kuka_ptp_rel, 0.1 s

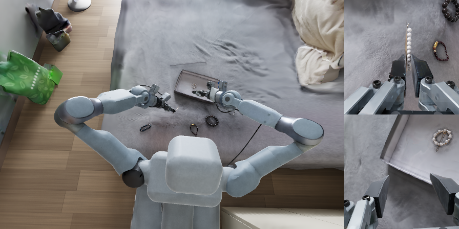R joints 57 40 -102 110 147 -15 14, 539 -59 117, 45 57 -69, 26 -82 -51, 54. L joints 102 48 -49 -114 -131 26 21, 400 76 100, 6 -64 -77, -54 -66 51, 8. Camera -19 60 1149, 35 2 -94, 9 -100 1

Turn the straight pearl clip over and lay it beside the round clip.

R: PTP_REL {A1 -1.73, A2 -3.15, A3 1.32, A4 2.06, A5 -0.15, A6 1.32, A7 -0.50}
R: GRIP(54.5)
L: PTP_REL {A1 0.82, A2 0.25, A3 0.47, A4 1.37, A5 -1.51, A6 -0.28, A7 2.68}
L: GRIP(3.2)
